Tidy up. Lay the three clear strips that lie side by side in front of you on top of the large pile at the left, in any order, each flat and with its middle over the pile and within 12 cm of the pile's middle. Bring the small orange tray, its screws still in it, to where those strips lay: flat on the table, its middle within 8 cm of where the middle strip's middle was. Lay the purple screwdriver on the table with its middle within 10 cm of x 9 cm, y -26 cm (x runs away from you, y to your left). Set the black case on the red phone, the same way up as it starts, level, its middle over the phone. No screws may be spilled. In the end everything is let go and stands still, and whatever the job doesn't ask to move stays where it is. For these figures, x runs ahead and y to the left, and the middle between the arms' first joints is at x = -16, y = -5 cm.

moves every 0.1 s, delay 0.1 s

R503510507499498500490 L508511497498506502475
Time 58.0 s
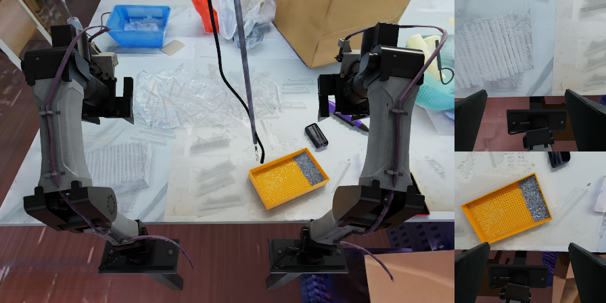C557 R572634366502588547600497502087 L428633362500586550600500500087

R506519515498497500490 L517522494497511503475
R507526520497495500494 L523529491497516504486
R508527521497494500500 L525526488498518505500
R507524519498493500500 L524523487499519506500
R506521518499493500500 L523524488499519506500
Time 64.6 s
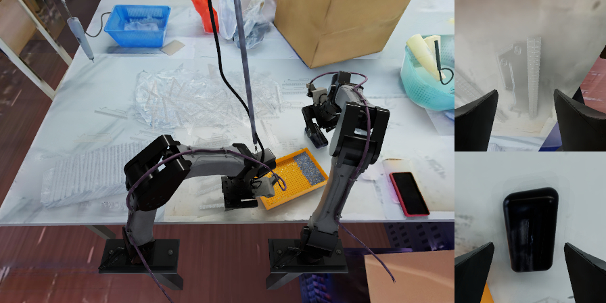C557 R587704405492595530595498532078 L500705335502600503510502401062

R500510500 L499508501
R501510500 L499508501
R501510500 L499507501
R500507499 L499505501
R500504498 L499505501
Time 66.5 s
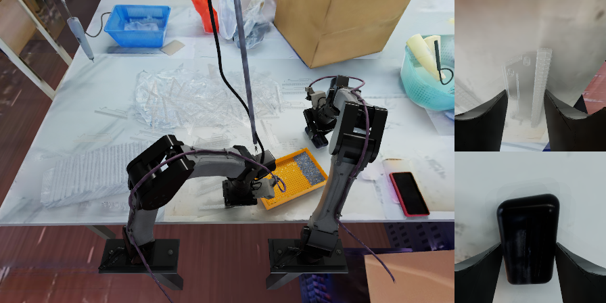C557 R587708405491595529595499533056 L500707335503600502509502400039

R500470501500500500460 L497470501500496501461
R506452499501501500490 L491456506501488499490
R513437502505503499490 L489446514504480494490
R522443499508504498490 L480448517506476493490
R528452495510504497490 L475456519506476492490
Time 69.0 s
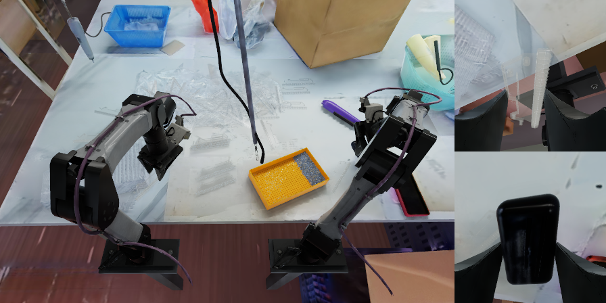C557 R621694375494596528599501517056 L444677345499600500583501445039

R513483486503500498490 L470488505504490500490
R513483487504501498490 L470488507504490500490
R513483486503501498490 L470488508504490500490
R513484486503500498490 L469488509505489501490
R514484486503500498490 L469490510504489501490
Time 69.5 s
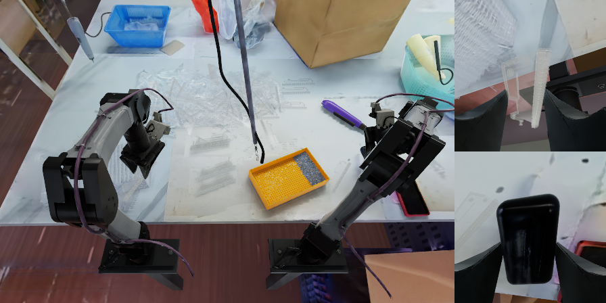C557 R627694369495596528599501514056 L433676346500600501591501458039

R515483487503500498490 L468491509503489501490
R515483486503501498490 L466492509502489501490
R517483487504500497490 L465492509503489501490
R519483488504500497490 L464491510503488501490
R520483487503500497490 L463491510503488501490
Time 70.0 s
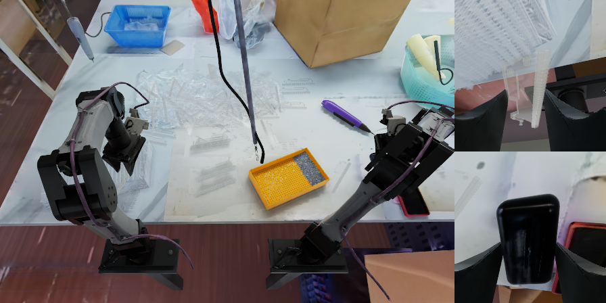C557 R633694362495596529599502511056 L420676348500600501597500474039

R522483487503501497490 L461492510502487501490
R525483488504501496490 L460492509502486501490
R527485487503501497490 L457492510502485502490
R527487485503501498490 L455492510503485502490
R528490485502501498490 L454492509502484502490
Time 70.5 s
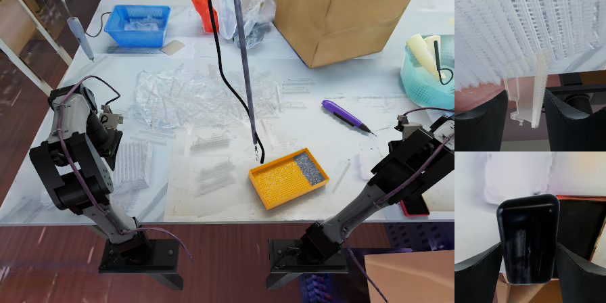C557 R642691353497595530600501507056 L405676351499600501600501494039

R528492483 L453492508502484502490
R522492489502500498490 L463492507502487502490
R525497488502501497490 L465499507502485502490
R528502487502502498490 L465505508501482502490
R527504488502502498490 L467506507501482501490
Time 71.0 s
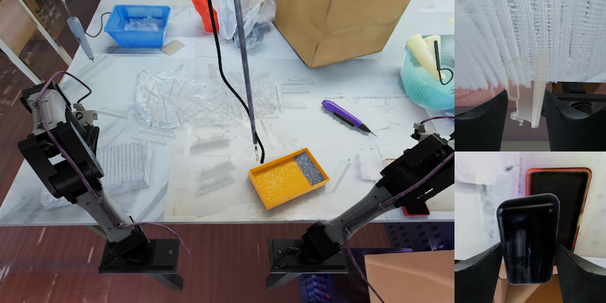C557 R651693346498595530600501504056 L390677354499600501599500512039

R521509493 L475511507501486502490
R515510501 L483511508502491503490
R513511506502499497490 L487511507502494503490
R509512504 L490511502501495501490
R506512502 L492511499500495500490
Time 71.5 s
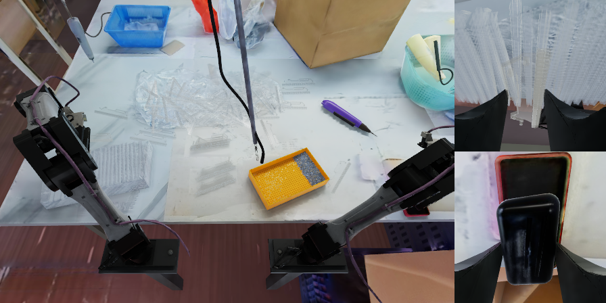C557 R657699344500595531600499502056 L384684358498600503598502521039

R504511501 L494510497499495500490
R502510500 L494509498499495500490
R502510500 L495509498499495500490
R502509500 L494509498499496500490
R502510500 L494509497499496500490
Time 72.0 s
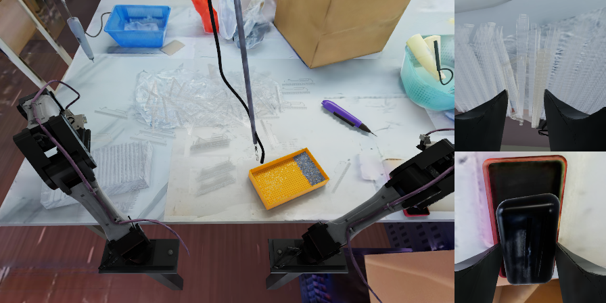C557 R658702344500595531600499502056 L383688358498600502597502522039

R501507500 L495506496499496500490
R501505500 L496503496499496500490
R501502500 L496501496499496500490
L495501496500496500490
L495501496500496501490
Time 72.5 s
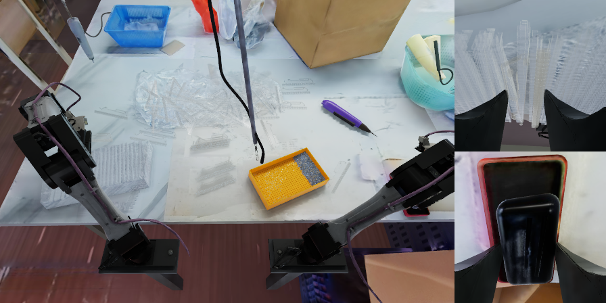C557 R658704344500595531600499502056 L383689358498600502597501522039

L496500496500496501490
L496500496499496500490
L496499496500496500490
L496499497500496501490
L496499497500496500490
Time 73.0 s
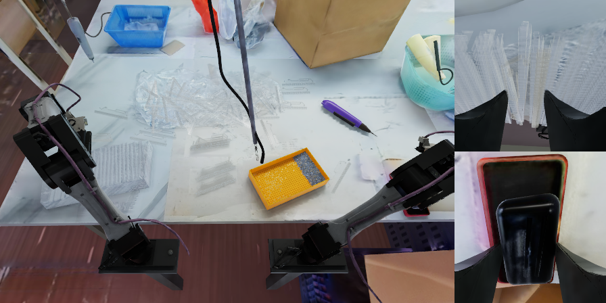C557 R658704344500595531600500502056 L383689358498600502597501523039

L496499496500496500490
L496499497500496501490
L496499497499496501490
L496499496499496500490
L496499497500496501490
L496499497500496501490
L496499496499496500490
L496499496499496501490
L496499497500496501490
L496499497500496501490
L496499496499497500490
L496499496499497500490
L496499497500496501490
L496499497500497501490
L496499496499497500490
L496499496499496501490
R500499501500500500526 L496498497500496501519
R500499501500500500526 L496498497500497501519
R500490500500500500522 L497484496499499501517
R500479500 L498470496499502500500
R501473500 L508463498501510502500
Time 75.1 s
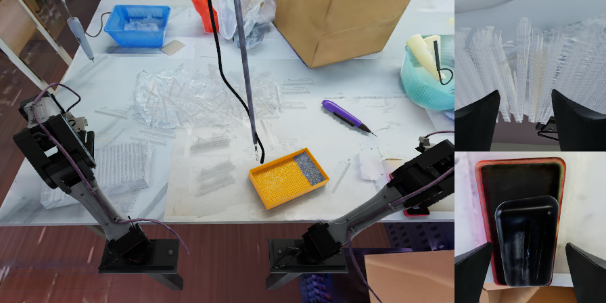C557 R659703344499595532600500503081 L385687356501600498597499523057

R500473499 L515463502505517504500
R499475499 L528471498505521504500
R499475499 L537476494504521503500
R499479499 L526484493503515502500
R499478499 L525489493502513502500
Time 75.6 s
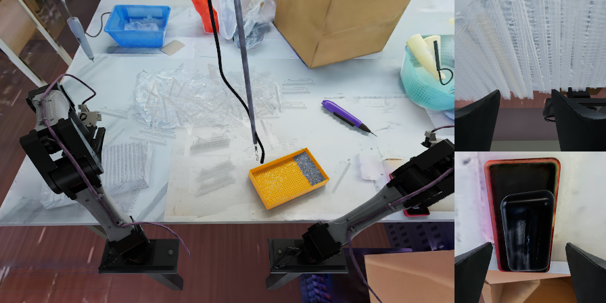C557 R659698345498595532600501503081 L395680356500600501600500499057

R498477498 L529491492502513502500
R499474498 L534490493503515502500
R500474499 L534489495504515502500
R500474499 L531490494504514502500
R500475498 L529491494503513502500
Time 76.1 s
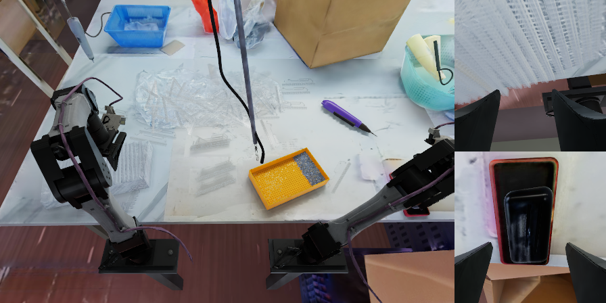C557 R659693345498595531600501503081 L409679353500600500598499479057

R498476498 L528491495503513502500
R498477498 L527491495503512502500
R498477498 L526492494503511502500
R499477498 L525492494503511501500
R498477498 L524492495503510501500
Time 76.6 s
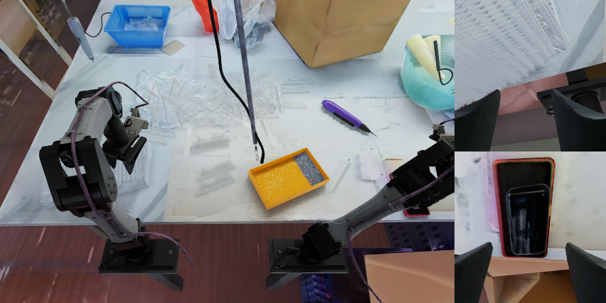C557 R659689345498595532600501503081 L421679351500600500592499460057

R498478499 L524492495503510501500
R497479499 L524493494503509501500
R496479499 L524493494503509501500
R495480500 L523493494503508501500
R494480501 L522493494503507501500
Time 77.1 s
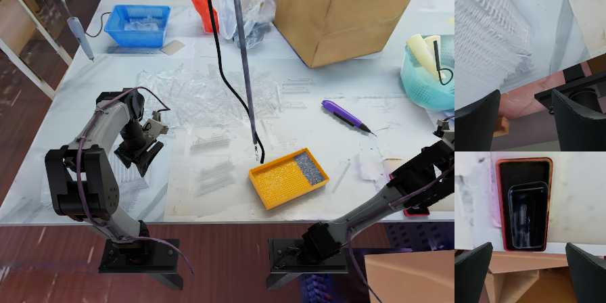C557 R660684345498595532600501503081 L432679349500600500583500444057

R493480502 L522493494503507501500
R493480502 L522493494503507500500
R491480503 L522493494503506500500
R490479504 L522493494503506500500
R488479506 L522493494503506500500
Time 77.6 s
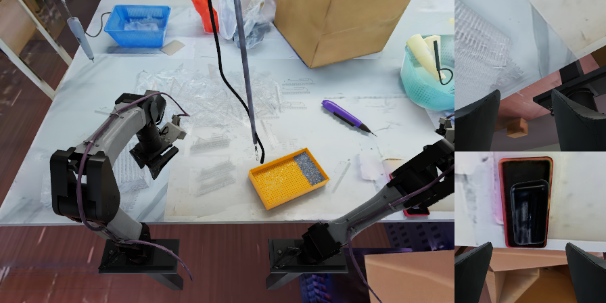C557 R659682345498595532600501503081 L442678348500600501574500433057

R488478508 L522493493503507500500
R487477508 L522494493503507500500
R487476508500501497500 L522495493503507500500
R487475507500501497500 L522495492502507500500
R486474507501501496500 L522496493502507500500
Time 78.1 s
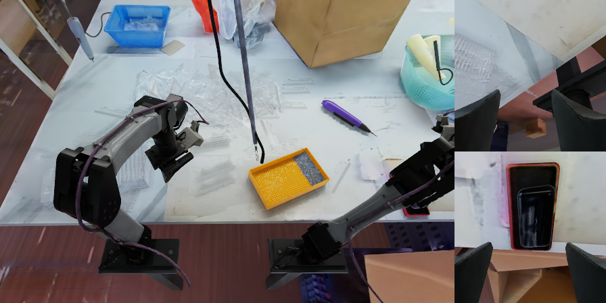C557 R657682347496595531600503503081 L453678345500600501563500422057

R486473507501501496500 L523497493503507500500
R484473507500501496500 L523499493503507500500
R483476507500501497500 L523501493502507500500
R482478507500501497500 L522504492501508500500
R480481507500502497500 L523512493501511500500
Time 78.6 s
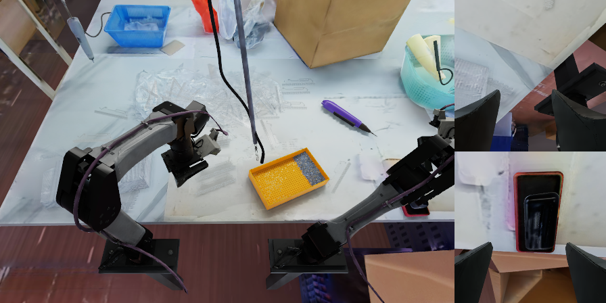C557 R654679350497595532600502504081 L463679342502600502549501413057

R477484507 L523519494500513501500
R481486505 L514514495500509501500
R484493502 L506515499500505501500
R487499500499502498500 L503516503
R487501499 L502518503
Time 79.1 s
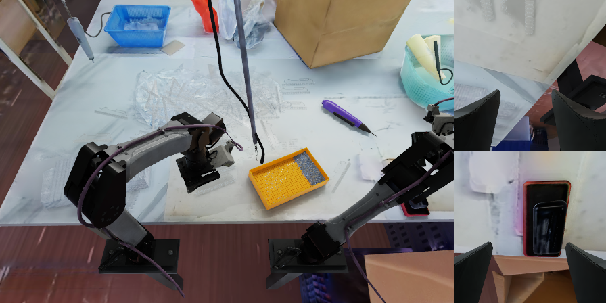C557 R651679353498594533600501503081 L470686342503600503539502408057

R487499499 L501516501499501502500
R487495500 L501512501
R488492499499501497500 L501509502500501501500
R489491499499501497500 L500508502
R489492499499501497500 L500508502
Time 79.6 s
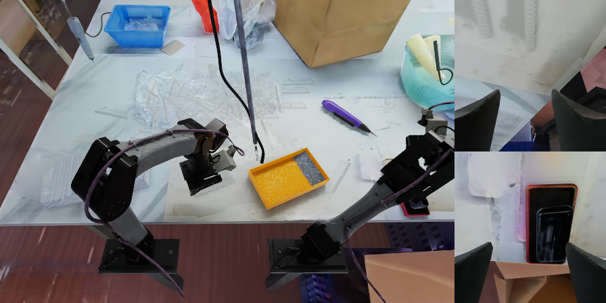C557 R649683354497595532600502502081 L471692342502600502538501407057

R489493499498501497500 L500508502501501500500
R489493499498501497500 L500508502
R490491498498501497500 L500505501
R491489497499501497500 L499502500
R492487497499501497500
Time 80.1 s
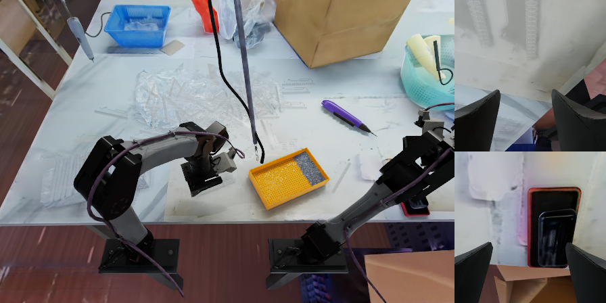C557 R649685354497595532600503503081 L472695343502600502537502407057

R492487497499501497500
R492487497499501497500
R492487497499501497500
R492487497499501497500
R492487497499501497500
R494488498499501497500
R496493499
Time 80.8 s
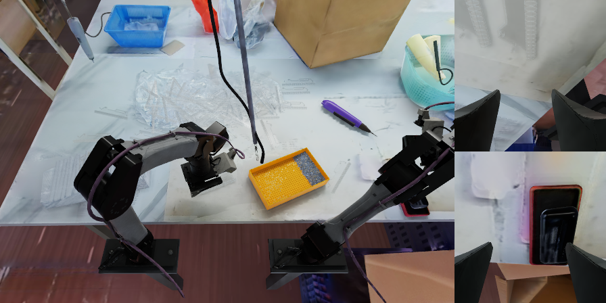C557 R647682354499595533600500502081 L471695342502600502537501407057

R498499498
R498503498
R498502498
R498502498
R499502499
R499501499
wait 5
L502513502
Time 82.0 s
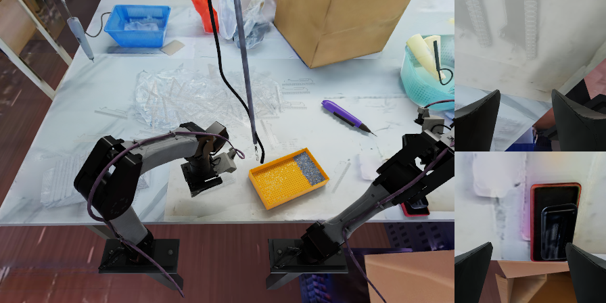C557 R647682354500595532600500502081 L471695342502600502537501407057

L503523504
L501523501498499501500
L502522501497499503500
L506519503498499502500
L508517504
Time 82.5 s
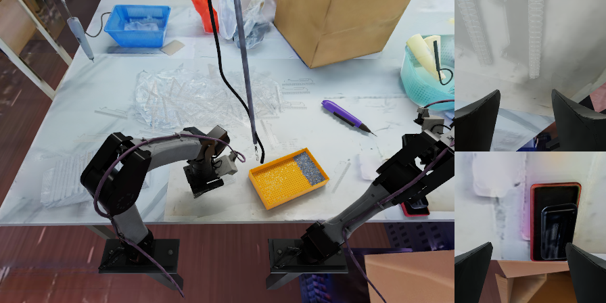C557 R647682354500595532600500502081 L473703344503600503537502407057

L506512503
L507507504
L509503505
L512501506
L515499509501497499500
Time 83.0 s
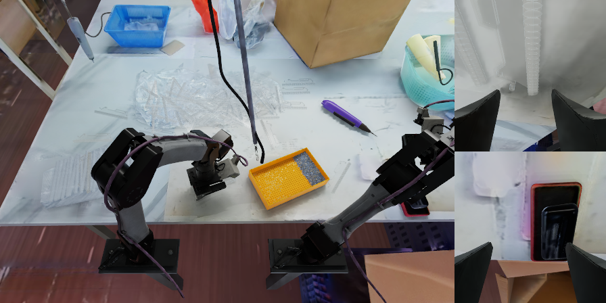C557 R647682354500595531600500502081 L475706344501600501536501407057

L515498510501497499500
L514498509501497499500
L511498507
L508498506
L506499505
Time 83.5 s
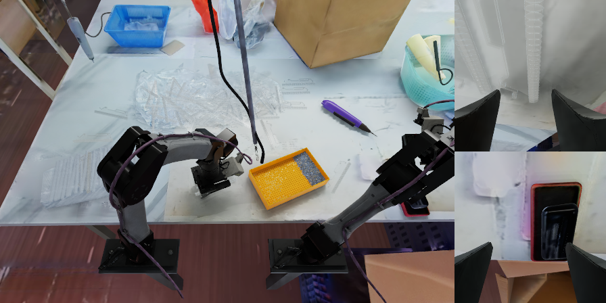C557 R647682354500595531600500502081 L478706346502600502536502407057

L505499505
L505499504
L505499504
L505499504
L505499505
L505499505
L504499503
L503499503
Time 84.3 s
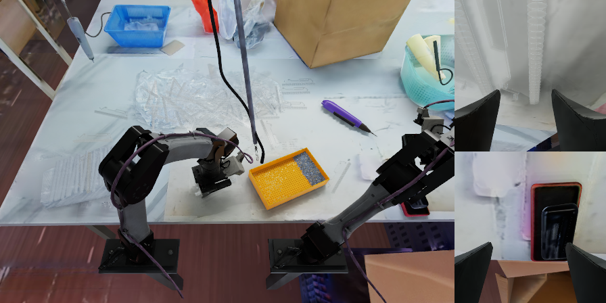C557 R647682354500595531600500502081 L479706346502600502537502407057

L503499503
L503499503
L503499503
L503499503
L503499502
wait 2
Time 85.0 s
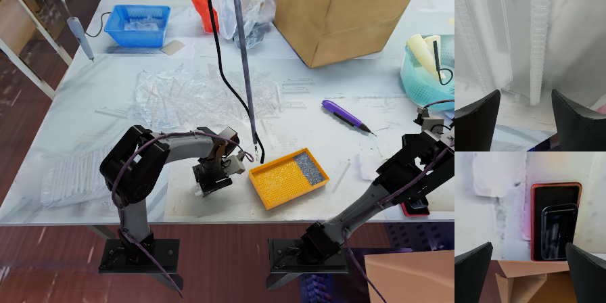C557 R647682354500595531600500502081 L479706347502600503538502408057

hold
hold
L500500500500500500460
L500499500500500500460
L500499500500500500460
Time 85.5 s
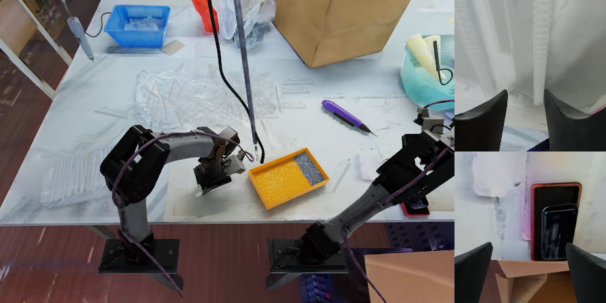C557 R647682354500595531600500502081 L479706347502600503538502408039

L500499500500500500461
L500485501500498500461
L500471501500496500461
L494459503502488499490
L488451505504481497490
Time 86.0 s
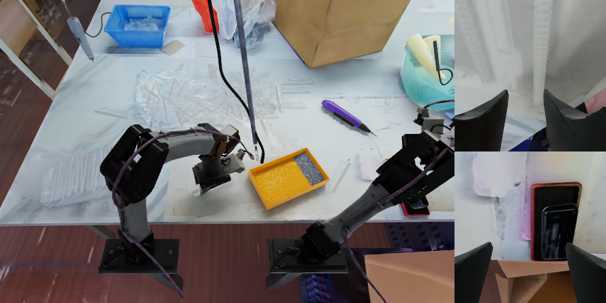C557 R647682354500595531600500502081 L478700345498600498541499409039

L479452506505477496490
L472457509506476496490
L468465506505477497490
L468469504504479497490
L469472504504481497490
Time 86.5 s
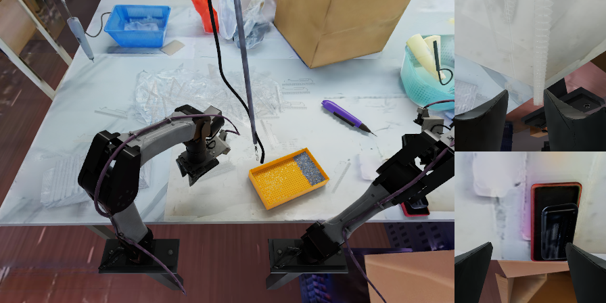C557 R647682354500595531600500502081 L467685346498600499566501424039

L470474504505482497490
L471477503504483498490
L471479502504484498490
L472482502504485498490
L472484502504486498490
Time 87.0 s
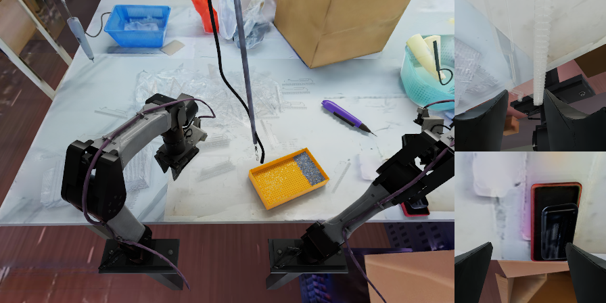C557 R647682354500595531600500502081 L455678346498600500581501442039

L472486501504487499490
L472488501504487499490
L473489500504488499490
L473491499504489499490
L473492499504489499490
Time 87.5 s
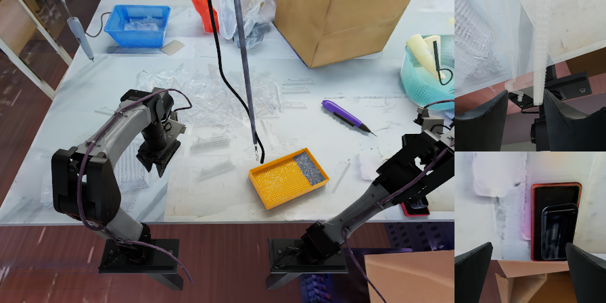C557 R647682354500595531600500502081 L444675346499600500591501458039

L473494498503490500490
L473495497503491500490
L473496496503491500490
L472496495503491500490
L472497494502491500490
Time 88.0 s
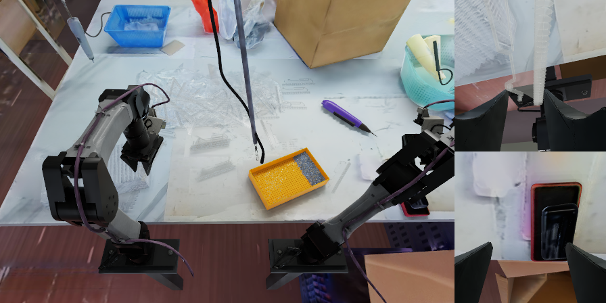C557 R647682354500595531600500502081 L434674346499600502596502474039

L473498493501492500490
L473498493501492500490
L473498494501492500490
L473498495501491500490
L473498496501491500490
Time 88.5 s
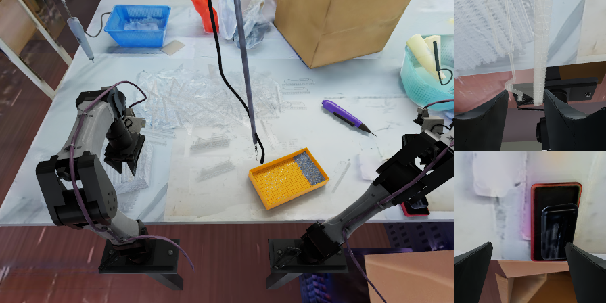C557 R647682354500595531600500502081 L424674345499600502599502489039

L472498498502491500490
L471499498501491500490
L471499497501490500490
L470500498501490500490
L469501498501489500490
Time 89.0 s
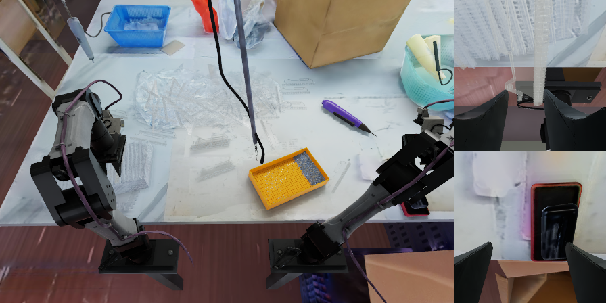C557 R647682354500595531600500502081 L413674344498600502600502505039

L468508500501486501490
L468514502501484501490
L478511502501488501490
L486514502500492500490
L491516503501495501490
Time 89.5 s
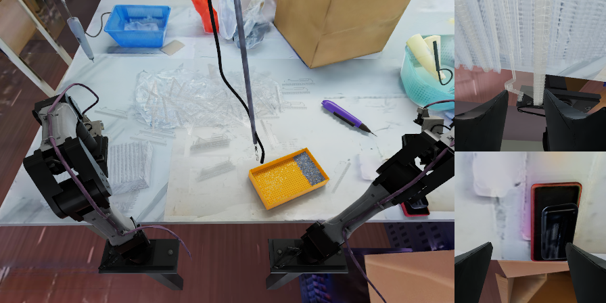C557 R647682354500595531600500502081 L403678345497600501598502521039

L492519502501496500490
L495520497499497499490
L497519494498497498490
L498517494498497498490
L499515494498498498490
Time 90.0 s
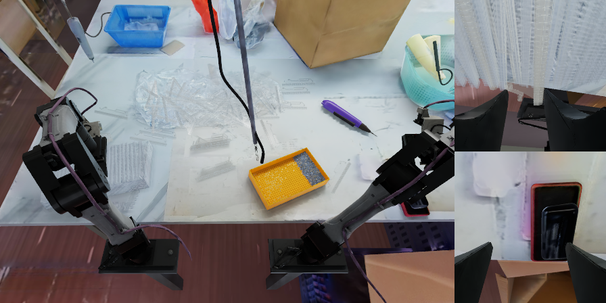C557 R647682354500595531600500502081 L401683347496600503597503524039

L499515494498498499490
L499515494498498499490
L499514494498497499490
L499512493498498498490
L500509492499498498490
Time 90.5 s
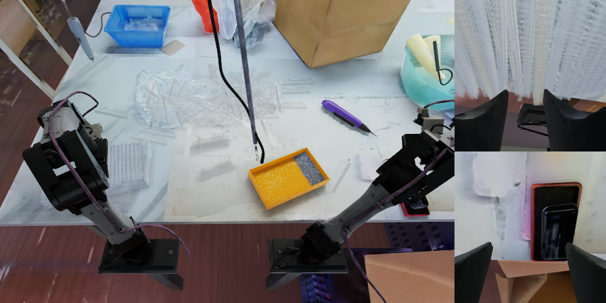C557 R647682354500595531600500502081 L400687348496600503597503524039

L500507492
L500506492
L501506493
L501506493
L501506493
L501505493
L501505494
L501503495
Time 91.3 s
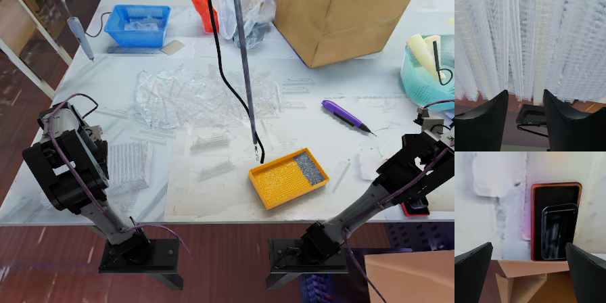C557 R647682354500595531600500502081 L400688347497600502597503525039

L500503496
L500503496
L500503496
L501503496
L501503496
L501501497
L501501497
L501501497
L501501497
L501501497
L501501497
